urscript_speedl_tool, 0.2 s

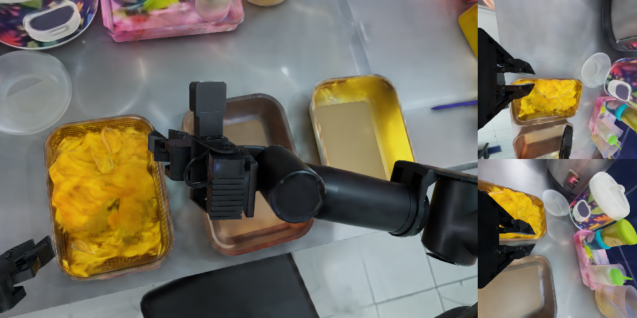R -16 734 216, -35 81 47, 94 29 19, 24. L -211 736 18, 19 88 43, 94 -30 19, 24. Camera 861, 16 96 24, 99 -17 0

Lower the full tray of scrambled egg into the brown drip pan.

speedl(in_tool([-0.022, -0.002, 0.037, 0.00, 0.00, 0.00]), a=5) # right
rq_move(198) # right
speedl(in_tool([-0.015, -0.004, 0.035, 0.00, 0.00, 0.00]), a=5) # left
rq_move(198) # left
